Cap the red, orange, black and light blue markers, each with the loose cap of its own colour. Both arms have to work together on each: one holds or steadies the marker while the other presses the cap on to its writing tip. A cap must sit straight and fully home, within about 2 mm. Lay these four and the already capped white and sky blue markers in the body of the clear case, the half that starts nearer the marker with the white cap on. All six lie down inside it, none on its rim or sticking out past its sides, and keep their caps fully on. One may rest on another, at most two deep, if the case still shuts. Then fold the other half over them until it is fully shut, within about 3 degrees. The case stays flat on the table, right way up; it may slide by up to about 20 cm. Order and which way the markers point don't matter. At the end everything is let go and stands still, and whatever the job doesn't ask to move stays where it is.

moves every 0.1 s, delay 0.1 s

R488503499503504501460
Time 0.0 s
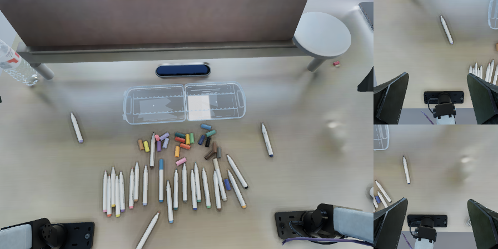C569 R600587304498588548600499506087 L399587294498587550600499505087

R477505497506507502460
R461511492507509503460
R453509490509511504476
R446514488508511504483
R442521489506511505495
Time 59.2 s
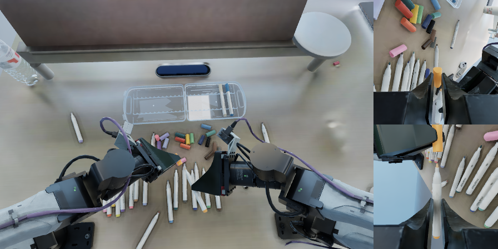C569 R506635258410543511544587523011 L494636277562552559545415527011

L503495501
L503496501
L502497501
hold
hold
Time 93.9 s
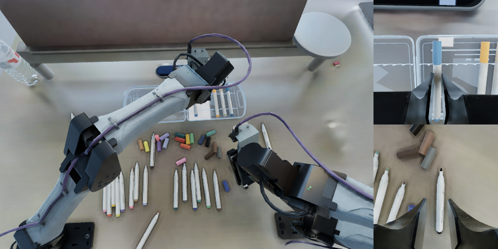C569 R538653274468581549588506548030 L508654335496578562600499507011

L502492501
L502492501
L503491502
L503490502
L504489502502500498490
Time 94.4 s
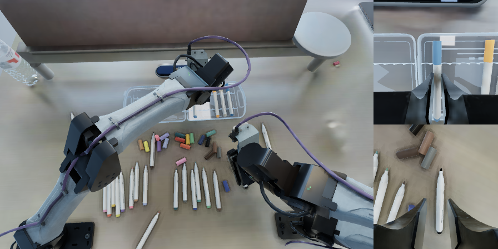C569 R538653274468581548588506548030 L507655335496579562600500507011

L504490502
L504490502
L503490502
L503491502
L503493502
L503496502
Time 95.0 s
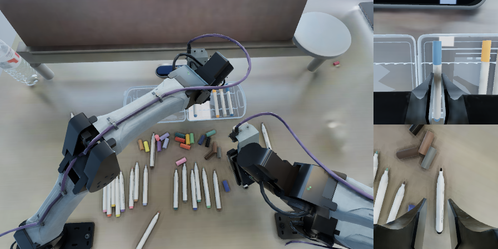C569 R538653274468581548588506548030 L508653335497578563600498507011

L502499501
L500502500
L499504499
L499504498
R502509498497500496495 L496512497498499502491
R505519497495501493495 L494520496496499504490
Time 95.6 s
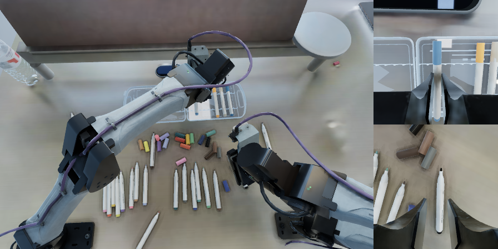C569 R538653274468581548588506548029 L508651336498577563600497507011

R505522496494501492500 L493524496496499504490
R505521497494501492500 L493527495495499505490
R502512498497501495500 L493527495495499505491
R501506500498501497500 L493527495495499505490
R500503501 L493527495495499505491
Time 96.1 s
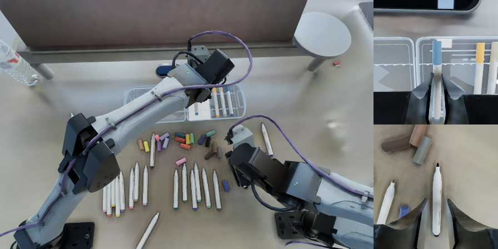C569 R540658273475586544588501548026 L508651336498577563600497507011

R499503501 L493526495495499504490
R499503501 L493526496496499504490
R499502501 L494522496496499504490
L494517497497499503490
R498498502 L496510498
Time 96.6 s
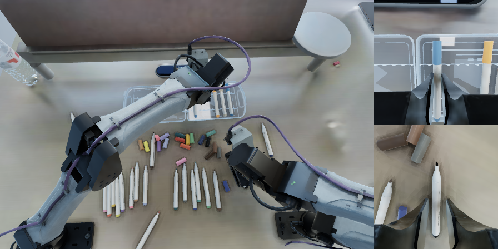C569 R540660273476587543588500548026 L507657335495579561600501507011

R497498502 L498503499
R498498502 L498501499
R498498502 L498501499
R498498501 L498501499
R499498501 L498501499
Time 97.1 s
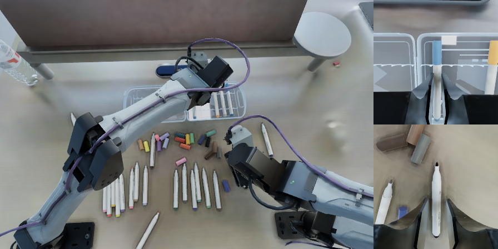C569 R540660273476587543588501547026 L507658335494579561600501508011

L499501499
L499501499
L499501499
R500499501501500500475 L499501499499500500515
R500499501501500500475 L499501499499501500515
R500499501501500500489 L499501499499501500512
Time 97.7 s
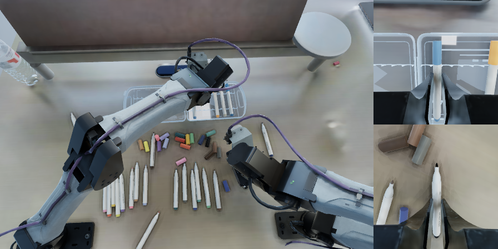C569 R540659273476587543588501547011 L506658335493579561600502509024

R500499501501500500490 L502499498
R498489502504500505490 L503484499501501497500
R496478503506500510490 L503469500503501495500
R499469500509500514490 L503459486499504493500
R505467496509500516490 L503449472494506492500
R520479492500506512490 L513452453487510492500
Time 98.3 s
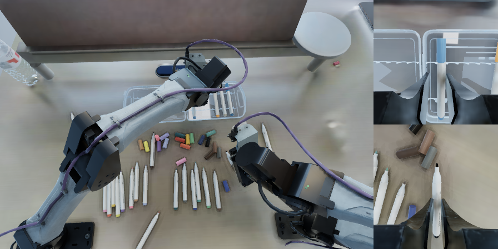C569 R537649274464579550587510548011 L504657332493582557600503508024

R531491490491512507490 L522457439483514492500
R534497501485518504490 L528470427478516494500
R532496510482521503490 L533478417475519495500
R524490517484521505490 L535478421477518495500
R516485519487518507490 L534481429479517496500
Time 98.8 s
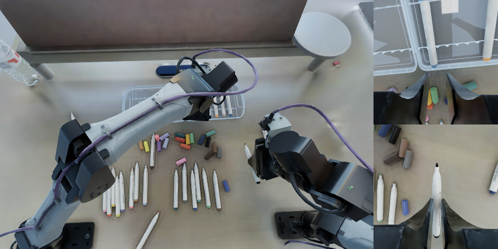C569 R550643280473581551596519521011 L511652309503594535600500492024

R511489514491513506490 L529491449485513497500
R509492511493510505490 L526505465489510498500
R503496504495505504490 L515516476491507501500
R498498500497501504490 L510515484493505501500
R496499497498499503490 L508505489496504500500
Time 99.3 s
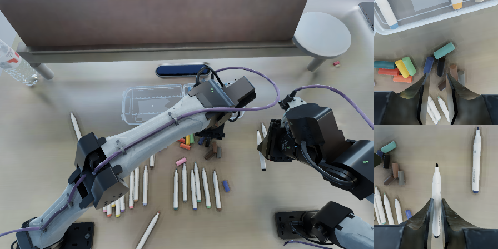C569 R555640285478584550597523505011 L518655297505597522599499483024

R496499498498499503490 L509495492498503498500
R496499498498499503490 L510490494499503497500
R495499499499499503490 L510491494499503497500
R496499500 L509493493498503497500
R497499500 L508495492498503497500
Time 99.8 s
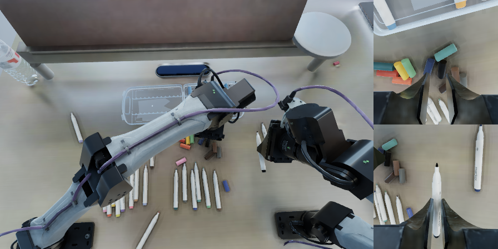C569 R554640284476584548597524506011 L518654297505597522599499483024

R498499501 L506496493498503498500
L505497495499503498500
R500499502 L504497496
R500499502 L503498498
R500499502 L501498500
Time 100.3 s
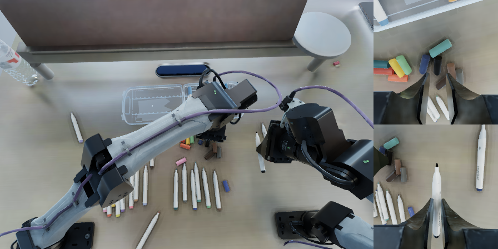C569 R554640284475584548597525506011 L520654295507598520598497481024

L501498502
L500498502
L501498502
L501498502
L501498502
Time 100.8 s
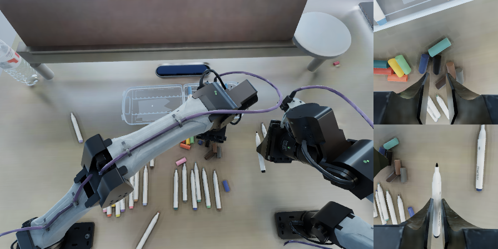C569 R554640284475584548597525506011 L520654295507598520598497480024

L501498502
L501498502
L501498502
L501499502
L501498501
L501498501
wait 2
L502506501500505501494
L504514502501511503494
L503519502500510504500
L500527499498507505500
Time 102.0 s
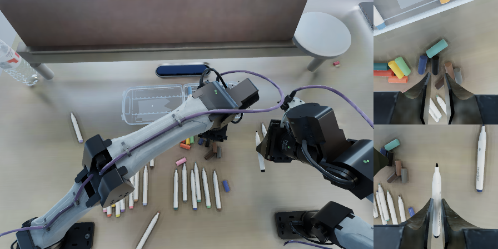C569 R554640284475584548596526506011 L521653297510597522597496474019

L496526496497504506500
L496519495497502505500
L497514496498501504500
L497513496498501503500
L496512495498501503500
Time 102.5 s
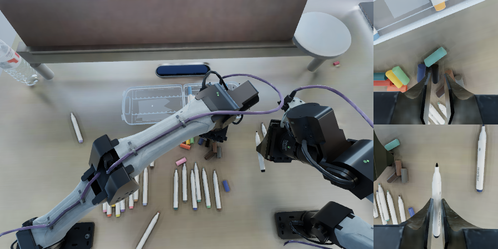C569 R554640284475584548596526506011 L521657297508598521596498472019

L496512495498501504500
L497511496498501503500
L499507497
L499504498
hold
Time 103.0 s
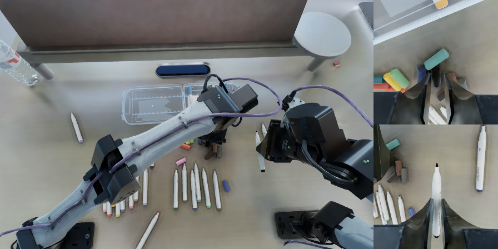C569 R554640284475584548596526506011 L520660296506598519596500471019

hold
hold
L499500500500500501482
L499499500500500501482
L499500499500500501490
L498500498500500501490
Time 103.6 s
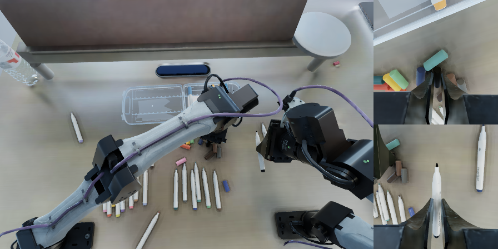C569 R554640284475584548596526506011 L521660296506598519596500471011

L500482500502500497490
L502465501504499494490
R480492494500496511490 L505448502505497487490
R460485488500493522490 L511431504507495480490
R441479477499487533490 L510430504507491475490
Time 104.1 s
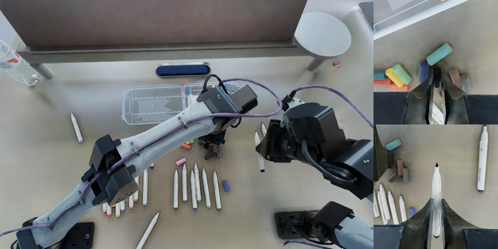C569 R551638284469582548595531507011 L518656293504598517596501471011

R430477468498483538490 L512437507506488472490
R427481458494480540490 L508453506503485472490
R426482455492479540490 L506465509502482472490
R432484455490480537490 L502470511501480472490
R436485455489480534490 L502465511502479470490
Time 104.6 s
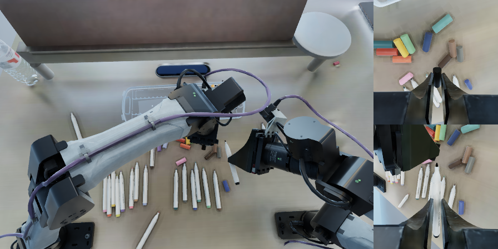C569 R528632273431563536572566523011 L514646290519596519597484483011

R446491461489483527490 L504458512504478467490
R455498466489486522490 L504455511506478465490
R466504474491490515490 L502453512507477464490
R473509480493493510490 L500454512508476463490
R480509484495494506490 L498453513509475462490
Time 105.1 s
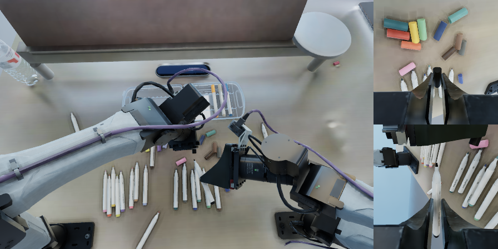C569 R509632262412545516548584524011 L505642287537589525591460509011

R486509485496495503490 L496452514510475461490
R492507488497496502490 L494449514512473460490
R496505489497497502490 L491446515514472460490
R498504491498498501490 L487447514517471460490
R499505490497498501490 L482447515519469461490
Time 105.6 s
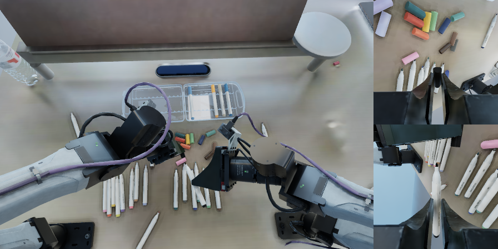C569 R506633261411543514545586524011 L495638282552574543570434529011

R500506490497497500490 L486461508518475466490
R500506490497498500490 L493472501516481471490
R501507491498498500490 L509479498512491478490
R502507493 L520481498509496483490
R501504496 L525472501508499484490
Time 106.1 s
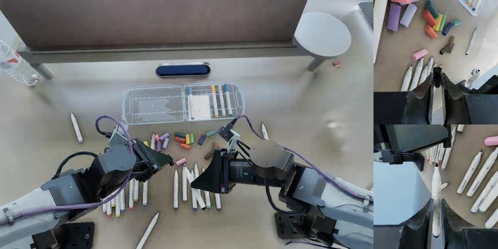C569 R506634259411543512545586523011 L490641277555561557553422532011

R500501498 L522473499507500486490
L515473503506498488490
L511473508506497488490
L508474511506496488490
L507474512506495488490
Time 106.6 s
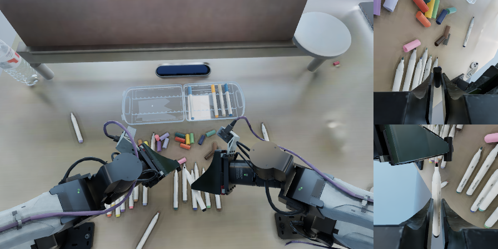C569 R506634258410543511544587523011 L494641274559559555553420530011

L507474512506495489490
L507475511506496489490
L506477510505496490490
L505480508505497491490
L504484505504498493490
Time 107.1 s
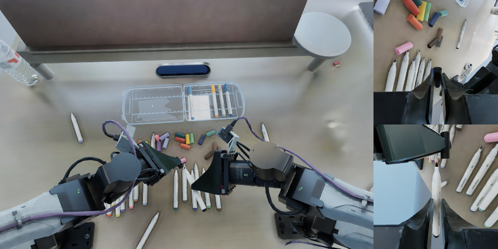C569 R506635258410543511544587523011 L495638276560554559547417529011

L502488503503499495490
L501493501502500497490
L500497500
hold
L499502498
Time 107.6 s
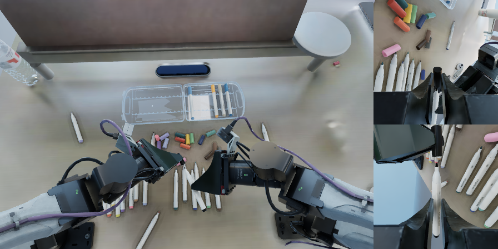C569 R506635258410543511544587523011 L496634277562549561543414527011

L499501498
hold
hold
hold
L500502499
